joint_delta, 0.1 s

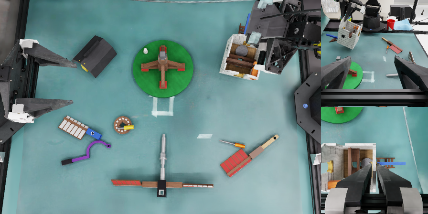R joints -19 -28 47 -19 44 1, 135 -210 177, 38 40 -83, 92 -23 31, 5. L joints -1 -54 68 -1 -7 -2, -6 176 272, -1 -99 -15, -100 1 3, 67. Camera -165 -11 786, 22 2 -98, 1 -100 -2

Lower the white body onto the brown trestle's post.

R500497490501500494495
